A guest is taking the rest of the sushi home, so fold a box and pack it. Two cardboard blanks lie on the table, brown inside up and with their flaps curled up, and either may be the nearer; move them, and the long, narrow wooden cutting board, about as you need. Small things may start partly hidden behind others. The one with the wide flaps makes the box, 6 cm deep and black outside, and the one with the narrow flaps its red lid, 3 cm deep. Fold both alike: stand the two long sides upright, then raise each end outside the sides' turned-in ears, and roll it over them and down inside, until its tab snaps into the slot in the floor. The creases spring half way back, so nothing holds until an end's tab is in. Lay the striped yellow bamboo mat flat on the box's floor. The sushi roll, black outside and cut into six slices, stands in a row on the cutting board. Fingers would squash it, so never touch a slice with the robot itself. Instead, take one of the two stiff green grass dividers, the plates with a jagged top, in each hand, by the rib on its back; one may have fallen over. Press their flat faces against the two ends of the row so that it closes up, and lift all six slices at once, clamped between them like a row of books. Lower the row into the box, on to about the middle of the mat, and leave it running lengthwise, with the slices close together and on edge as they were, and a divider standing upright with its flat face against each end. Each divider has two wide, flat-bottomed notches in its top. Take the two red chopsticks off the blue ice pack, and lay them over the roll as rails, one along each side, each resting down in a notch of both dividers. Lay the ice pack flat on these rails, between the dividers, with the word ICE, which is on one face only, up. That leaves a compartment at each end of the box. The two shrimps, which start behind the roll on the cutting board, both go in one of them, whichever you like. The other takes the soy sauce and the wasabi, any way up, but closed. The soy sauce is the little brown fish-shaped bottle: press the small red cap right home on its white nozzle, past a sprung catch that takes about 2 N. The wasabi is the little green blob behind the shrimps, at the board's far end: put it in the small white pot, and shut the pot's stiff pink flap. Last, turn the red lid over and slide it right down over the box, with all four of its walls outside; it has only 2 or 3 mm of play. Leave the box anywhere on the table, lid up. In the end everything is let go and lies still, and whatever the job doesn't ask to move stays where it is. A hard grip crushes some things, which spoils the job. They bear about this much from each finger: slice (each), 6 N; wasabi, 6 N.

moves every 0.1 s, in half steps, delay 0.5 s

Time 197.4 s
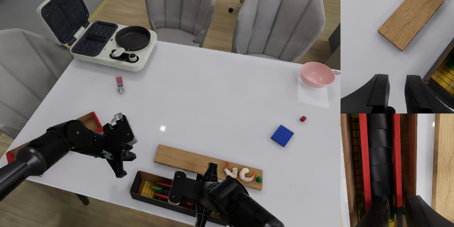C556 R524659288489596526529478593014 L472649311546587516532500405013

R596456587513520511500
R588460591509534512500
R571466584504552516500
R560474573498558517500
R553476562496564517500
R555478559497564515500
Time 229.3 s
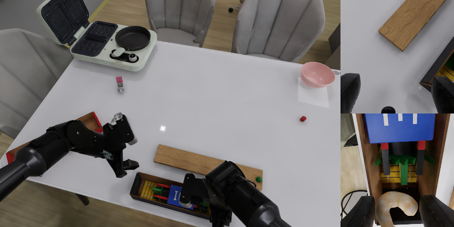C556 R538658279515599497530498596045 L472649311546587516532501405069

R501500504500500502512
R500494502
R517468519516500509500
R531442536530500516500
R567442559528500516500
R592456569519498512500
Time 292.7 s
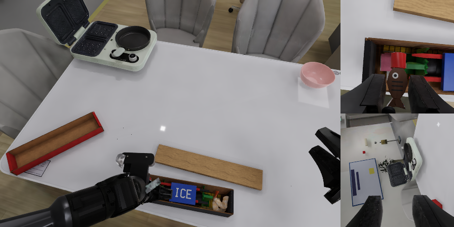C556 R569597295456520588495597475029 L485652286513595528598492481020

R505504503 L486524522507506513500
R505502503 L485522522507506511500
R502500502 L485522522507504511500
L486518520507504511500
L491510516506504507500
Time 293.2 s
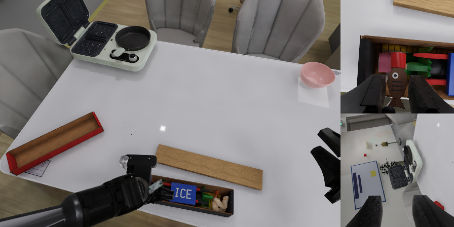C556 R571599296458520588491596474029 L486656286512596527598493481020

L494504510
L497500505
hold
hold
hold
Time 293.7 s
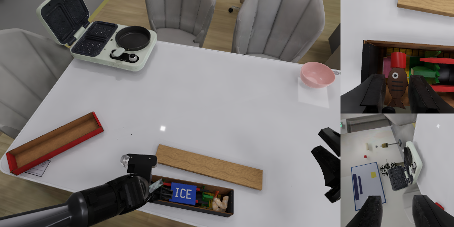C556 R572599296459520589491596474029 L485659288508596528598497479020

L500500500500500500514
L500500500498500500508
hold
hold
hold
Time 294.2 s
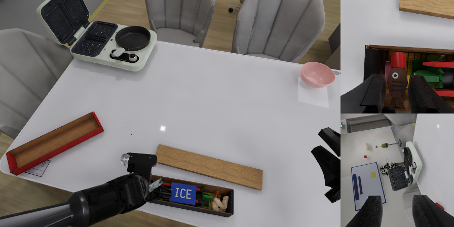C556 R572599296459521589491596474029 L484659289508595529598498479020

hold
hold
hold
hold
L495474524511500487500
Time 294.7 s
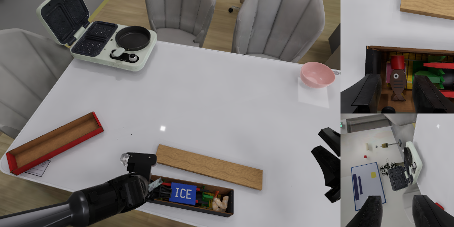C556 R572599296459521589491596474029 L484659289508595529598498479028

L490450547523500476500
L472450582523500476500
L454462605519502483500
L432480606511498493500
L420486600505494497500
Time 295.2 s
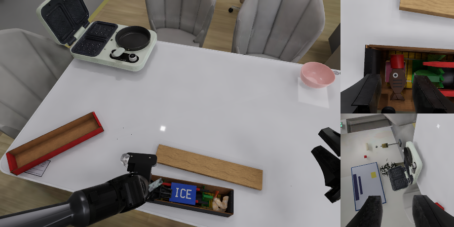C556 R572599296459521589491596474029 L484659289508596529598498479028

L411492586502486500500
L403498578499482504500
L394502565497476507500
L386504557495474507500
L379504546493474506500
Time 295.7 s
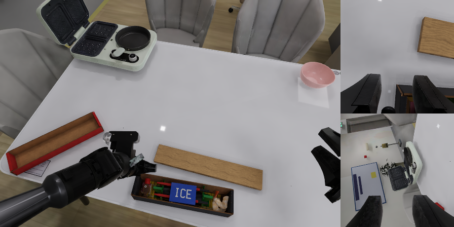C556 R572599296459521589491596474029 L474653306514592537598492482028

L378504540493476504500
L375504529492476502500
L376504522492476502500
L374504512492474502500
L372504505492474502500
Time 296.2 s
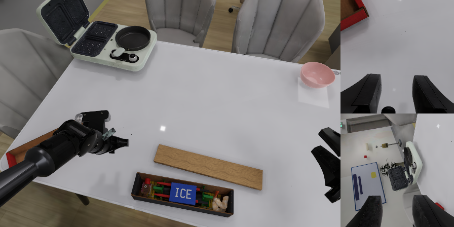C556 R572599296459520589491596474029 L451655320504594534600497498028

L372504494494474499500
L372506488493474497500
L376506479493476495500
L377506473492476494500
L380504462494476493500
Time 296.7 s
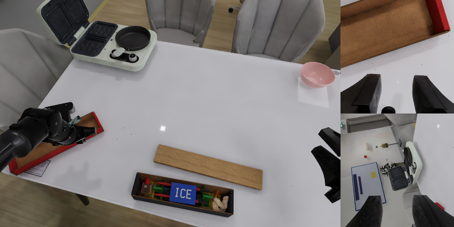C556 R572599296459520589491596474029 L424657324495596526598501517028

L385504456496476493500
L400504455496478493500
L412502456498480492500
L432500464499484494500
L446498469501486494500
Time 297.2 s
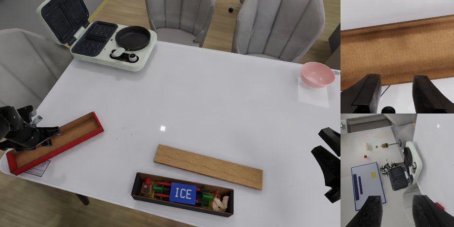C556 R572599296459520589491596474029 L397659319492598517594501535028

L465498481501490496500
L477496491503492497500
L491494498504494499500
L498494502
L501492506
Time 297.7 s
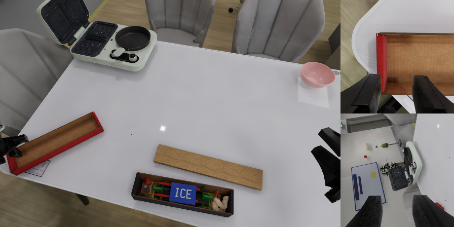C556 R572599296459520589491596474029 L377661310494599511588500548028

L503492505
L503492505
L503494505
L503494505
L501494504
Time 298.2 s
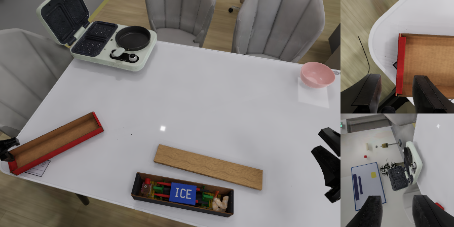C556 R572599296459520589491596474029 L373661307495599510586499551028

L500494502
L500494502
L498496502
L498498500
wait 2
L495518507492502494500
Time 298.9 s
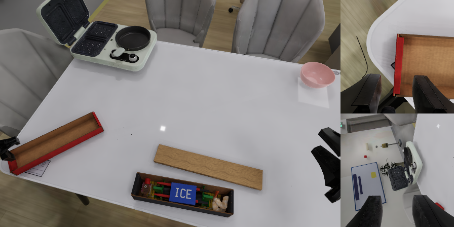C556 R572599296459520589491596474029 L373661308496599511586498552028

L495534513485502489500
L496536511483502488500
L503540503485502489500
L505536497488502492500
L505534497490502494500
L505524497493502495500
L504520499493502497500
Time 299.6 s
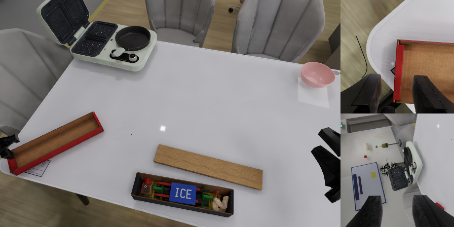C556 R572599296459520589491596474029 L372663310498600509585497552028

L504520501
L504522501
L504524501495502497500
L506526499493502497500
L505522497493504497500
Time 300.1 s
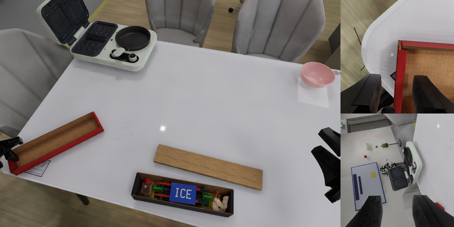C556 R572599296459520589491596474029 L372668309502600503585496553028

L506514499
L506508499
L506506499
L506506499
L506506499
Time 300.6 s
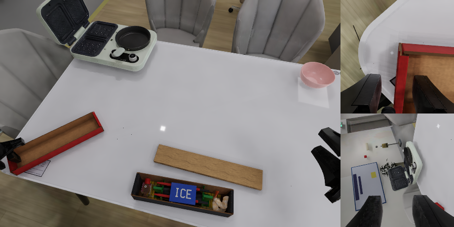C556 R572599296459520589491596474029 L372671309503600502585496553028

L504504499
L502502498
hold
L502500498500500500492
L502500500500500500492
L500500500500500500485
L502500498500500500487
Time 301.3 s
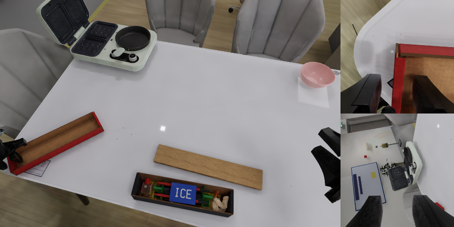C556 R572599296459520589491596474029 L372672310504600501585496552028

L502500498500500500489
L502500500500500500493
L502500498500500500493
L502500498500500500495
L502500498500500500495
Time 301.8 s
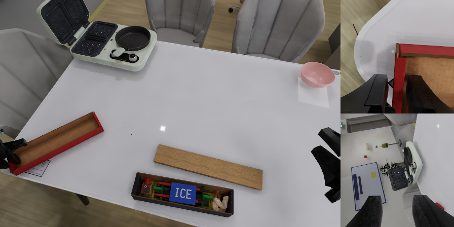C556 R572599296459520589491596474029 L372673310503600501585497552013

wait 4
R500500500500500500540 L504456499512500508492
R500500500500500500540 L506412501526502517492
R500500500500500500540 L541398509533512519492
R500500500500500500520 L572406520533522517492
R500500500500500500508 L605434529527530508492
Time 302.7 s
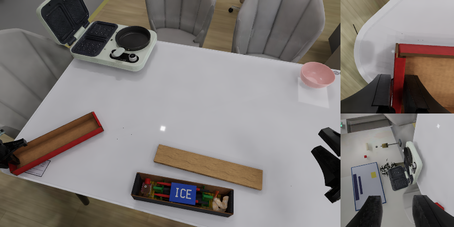C556 R572599296459520589491596474029 L372673309503600501585497552009

L619450534522534505492
L623458535521536503492
L623458535521536503492
L623458535521534503492
L623458537521534503492
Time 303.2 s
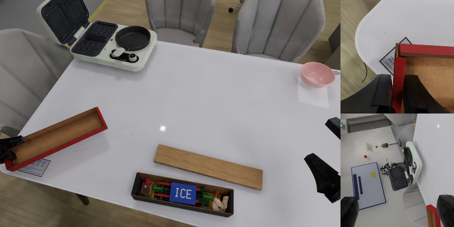C556 R572599296459520589491596474082 L380658309495599515590498544009

L625460537521532501492
L623460537521532501492
L623460535520534499492
L625460535522534497492
L629458534523536495492
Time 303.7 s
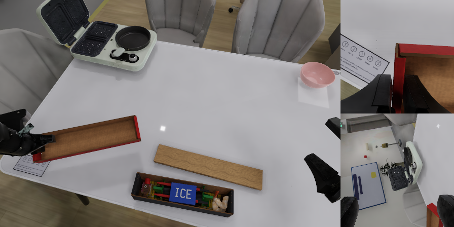C556 R572599296459520589491596474083 L406649313498596528599497517009

L631456536525536492492
L633456533526538488492
L637458532527538486492
L640458530527540484492
L646456528527542482492
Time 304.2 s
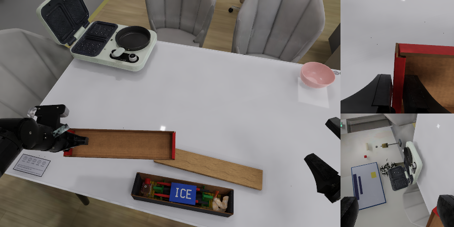C556 R572599296459520589491596474083 L432642315506593535599497489009

L646458528526542480492
L648460528526542480492
L644454531526542471492
L641446533527544465492
L621434538525540455492
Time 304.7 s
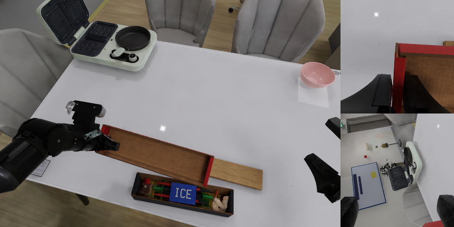C556 R572599296459520589491596474083 L457637316523588541592494461009

L605426540525536447492
R461496507499486504500 L586418542522532442492
R422494516496472511500 L568414548519528438492
R393490516495462515500 L558412546516526435492
R387492516494460518500 L554412539512528434492
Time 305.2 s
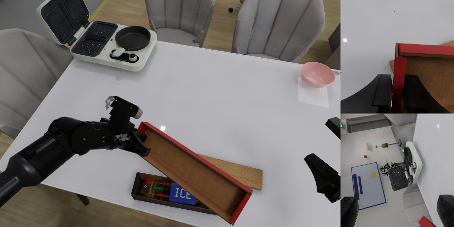C556 R572599296459520589491596474083 L484632316548579538572488432009

R383492510494460518500 L550414532510528436492
R382490504494460518500 L547414526509526439492
R383488498493460516500 L539420520508522447492
R383486492491460516500 L533424517505520452492
R390488486491464514500 L524434513503514460492
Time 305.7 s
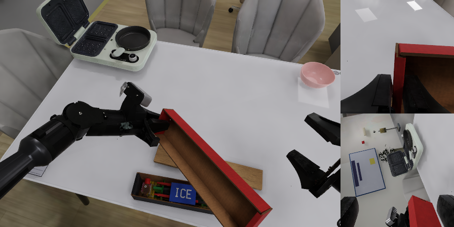C556 R560598297446520582491595471083 L499620321580552528546475415009

R398488482491466514500 L516440509503512467492
R416490482492472512500 L512446506502508473492
R433490485494476510500 L509448502501506475492
R452490488497484507500 L507450503501504477492
R467492491499488504500 L505452503499502480492
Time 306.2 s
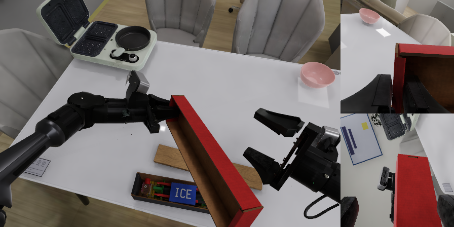C556 R536596297424517563490593464083 L507613325594528517526469408009

R480492494499492504500 L505452503499502480492
R489494498 L505454503499502480492
R493494497 L504460501500502482492
R495494497 L502472502499502488492
R495492497 L502484502500500492492
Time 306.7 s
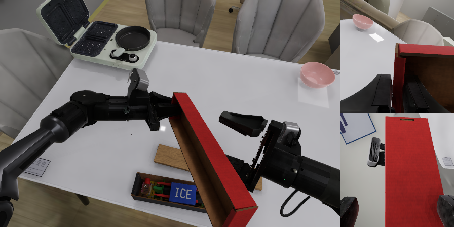C556 R522595293414515548492590458083 L508611326596524514522469407009

R495494497 L500494502
R495494497
R497496497
hold
hold
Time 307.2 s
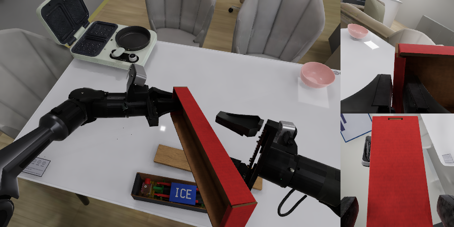C556 R521595293413514547492590457083 L509606326598516513518468407009

hold
hold
hold
R494502499
R487502497502500502500
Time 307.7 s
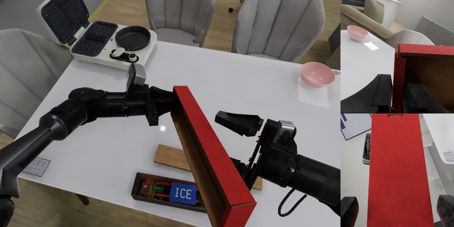C556 R520594292412513546491590457083 L509606326598516513518468407009

R483504496 L500496500
R483506498504504501500 L500496500
R481508498 L500494502
R478506495 L500494502
R484502493 L500494502
R484500491 L502494502
R481500490 L502494502
R481500488 L504494501
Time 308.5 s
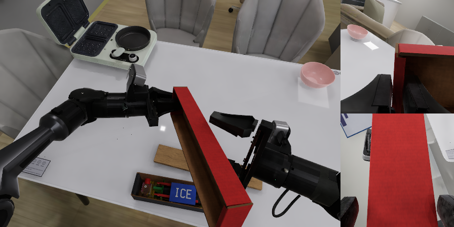C556 R517594292412511545490590458083 L509606326598516513518468407009

R476498485 L504494499
R474498483 L505494497
R469498482 L507494496
R473496480500494500500 L509494496
R475498479498492502500 L511494493
